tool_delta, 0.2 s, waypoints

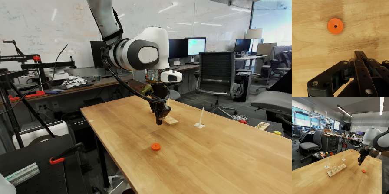R 39 275 530, 1 100 3, -46 -2 89, 0. Camera 360, -2 30 95, 100 6 0

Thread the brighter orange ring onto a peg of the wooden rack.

R545458516503502499501
